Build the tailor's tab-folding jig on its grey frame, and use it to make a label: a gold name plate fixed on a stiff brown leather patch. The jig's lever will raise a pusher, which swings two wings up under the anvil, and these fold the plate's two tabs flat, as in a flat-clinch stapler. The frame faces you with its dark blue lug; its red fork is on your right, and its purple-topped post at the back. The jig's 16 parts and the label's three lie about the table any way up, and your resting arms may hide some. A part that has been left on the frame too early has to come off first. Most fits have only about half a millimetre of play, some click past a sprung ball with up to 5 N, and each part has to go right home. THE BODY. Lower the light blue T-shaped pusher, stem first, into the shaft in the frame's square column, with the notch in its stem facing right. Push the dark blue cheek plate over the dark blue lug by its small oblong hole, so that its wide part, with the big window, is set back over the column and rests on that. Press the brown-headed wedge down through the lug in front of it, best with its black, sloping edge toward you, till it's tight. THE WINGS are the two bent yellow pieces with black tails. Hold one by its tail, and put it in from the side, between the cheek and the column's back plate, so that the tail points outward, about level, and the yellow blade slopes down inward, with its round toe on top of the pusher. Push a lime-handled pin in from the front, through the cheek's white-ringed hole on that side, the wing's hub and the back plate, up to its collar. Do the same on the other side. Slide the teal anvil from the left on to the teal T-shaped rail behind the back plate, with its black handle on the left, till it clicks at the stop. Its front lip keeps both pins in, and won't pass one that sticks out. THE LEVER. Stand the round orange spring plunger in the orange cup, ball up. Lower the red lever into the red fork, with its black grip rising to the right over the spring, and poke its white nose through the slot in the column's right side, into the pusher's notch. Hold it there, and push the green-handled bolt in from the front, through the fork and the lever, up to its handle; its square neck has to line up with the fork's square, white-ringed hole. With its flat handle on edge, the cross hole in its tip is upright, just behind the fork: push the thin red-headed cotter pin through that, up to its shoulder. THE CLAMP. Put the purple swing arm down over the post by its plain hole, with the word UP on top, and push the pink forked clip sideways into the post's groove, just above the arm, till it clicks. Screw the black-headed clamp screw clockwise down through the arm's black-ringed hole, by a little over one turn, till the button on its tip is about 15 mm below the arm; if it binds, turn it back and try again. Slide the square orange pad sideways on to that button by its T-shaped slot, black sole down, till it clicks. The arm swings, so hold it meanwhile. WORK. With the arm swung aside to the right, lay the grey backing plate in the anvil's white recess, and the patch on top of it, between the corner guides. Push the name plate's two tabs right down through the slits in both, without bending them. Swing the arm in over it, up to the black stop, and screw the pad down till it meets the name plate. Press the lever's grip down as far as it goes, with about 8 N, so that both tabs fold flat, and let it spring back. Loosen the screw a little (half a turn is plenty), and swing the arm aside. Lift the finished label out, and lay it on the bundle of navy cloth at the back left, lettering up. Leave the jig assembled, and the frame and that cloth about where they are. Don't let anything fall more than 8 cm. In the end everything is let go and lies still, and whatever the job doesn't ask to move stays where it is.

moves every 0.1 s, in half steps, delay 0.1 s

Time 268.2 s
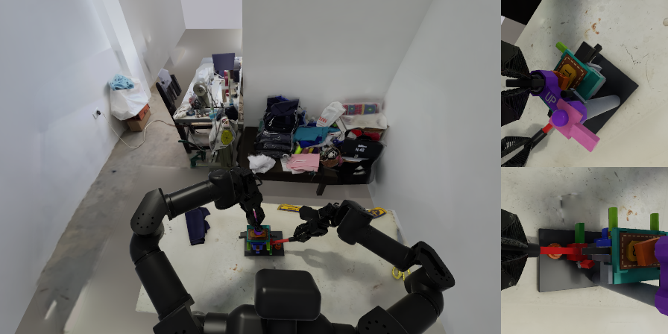C551 R552764366451587499499501600008e637701304 L512736366525592471576500565010e427671332

R468456502
R473460501
R481474501e491504512
R491488502e495508505
R494500498
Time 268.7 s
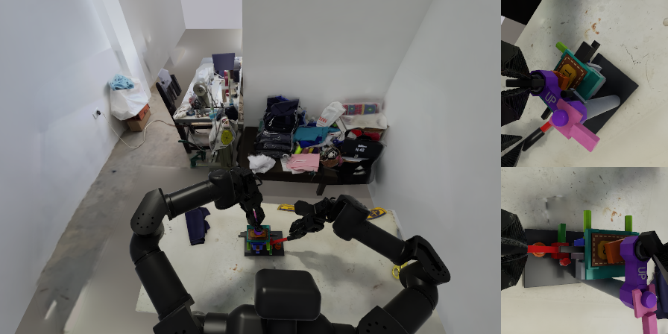C551 R546756366451587500499500600008e635700307 L512736366525592471576500565010e427671332

R497500497
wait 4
R518480480508498517500 L500500500501480496491
R536460460515496535500 L500500500500460494491
R560466454507508550500 L497498497499446496491
R559476452497516557500 L499498498501436498491
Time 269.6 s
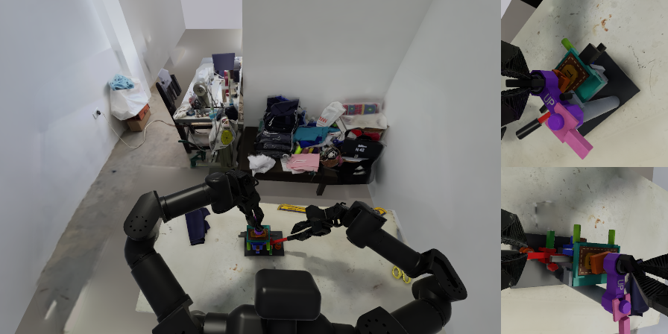C551 R548748361434575503496492600008e642699295 L512736366533591476560499580010e423670330

R559500460492530558500 L499498498500434500491
R551514464493540556500 L499498498500436500491
R552542462494546544500 L500496500501436502491
R553558465495550534500 L500496500501436502491
R551552466493538519500 L502496501502436501491
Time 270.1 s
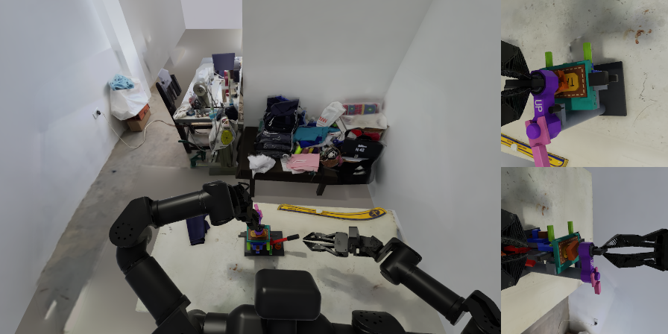C551 R558745354410533530529495595008e652690265 L512736366541591500501499600010e419667326

R552544471492526508500 L502496501501434498491
R531520486497514503500 L501496502498428499491
R515514492 L497496503498420501491e502462486
R504502499 L491496504497414503491e497458481
L484498504497410503491e495466480
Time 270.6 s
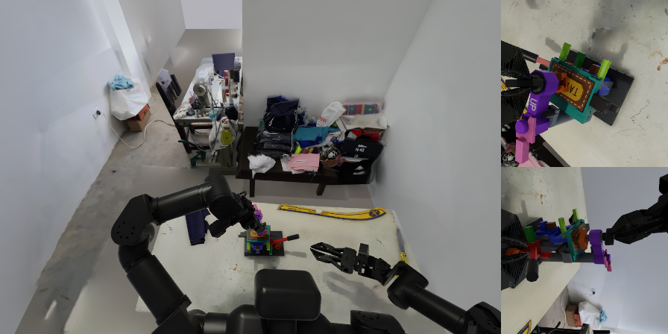C551 R565752349414528543544500590008e652685259 L514735366537590521451500587010e421665326

L482500503498412506491
L485502502499420504491
L493500502501430502491
L495500503501434502491
L513498506501444502491e538504529
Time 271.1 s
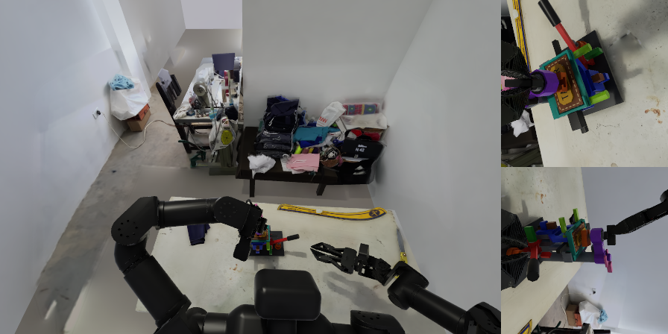C551 R565752349414528543545500589008e652685259 L512735366513592538405500531010e423660325

L529498508502452501491e556506538
L546500515501458498491
L548500521502460501491
L543498532502458501491
L539498538500456500491
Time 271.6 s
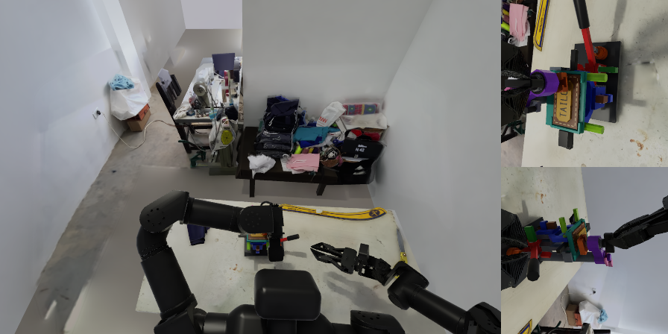C551 R566752349414528543545500589008e652685259 L520735369495592540401499489010e439659333

L532498544501456498491
L524500548500456500491
L513500543500462500491
L508502539500468500491
L502502521500482500491
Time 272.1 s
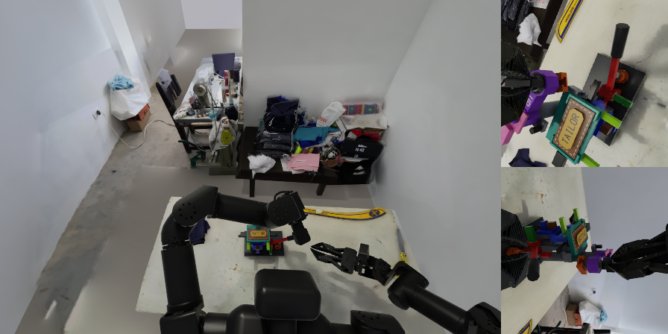C551 R566752349414528543545500589008e652685259 L527735379481592535411500454010e457659338

L500502508500494500491
hold
hold
L500502500500500500517
L500500500500500500517
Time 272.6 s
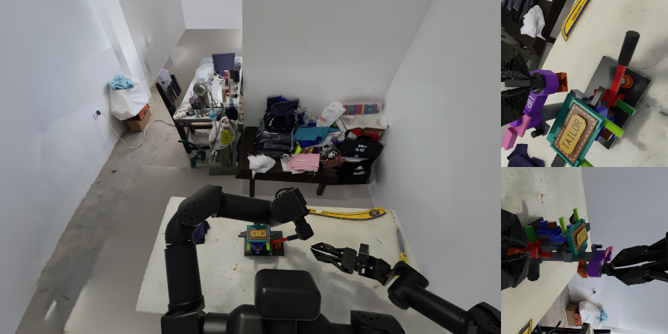C551 R566752349414528543545500589008e652685259 L527735381480592535414500449010e459660338

L500500500499500502514
L500500500500500500506
L504484495
L508468488e505474489
L501450467487506494540e476470483
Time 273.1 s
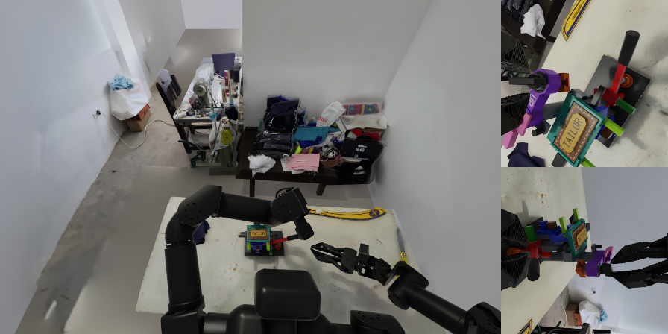C551 R566752349414528543545500589008e652685259 L527733380479592534414499449025e458660338

L493438450478514488540
L457488445469534492540
L433544436465554501531
L430576454465552499520
L445580475467546493511
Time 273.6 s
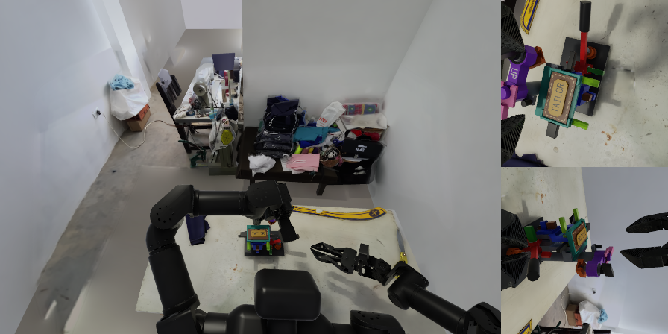C551 R566752349414528543545500589008e652685259 L518733367490598515403493478076e443661336

L463568500476528489500
L477554515485516488500e475538501
L491526510492508492500e488516499
L495508505
hold
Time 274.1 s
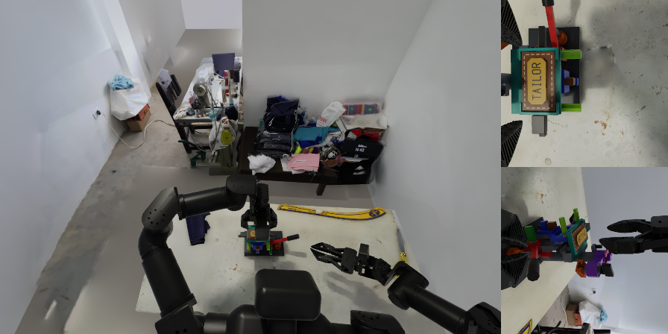C551 R566752349414528543545500589008e652685259 L511745367499600501400499499083e434672336

hold
L502522501
L504542501499498498500
L501552498
L499550496
L499536496
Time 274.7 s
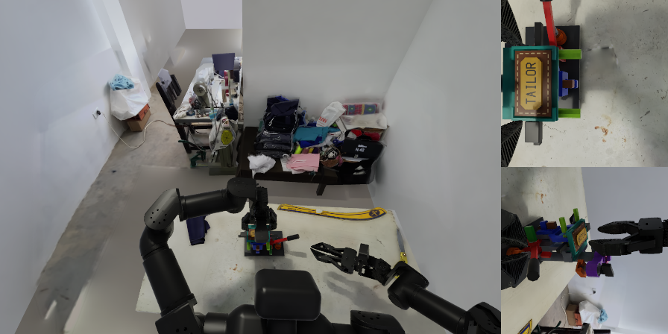C551 R566752349414528543545500589008e652685259 L512753368500600501400500498083e434674337

L499524496
L501514498
L501510498
L502504499500500500470
L502502499500500500470
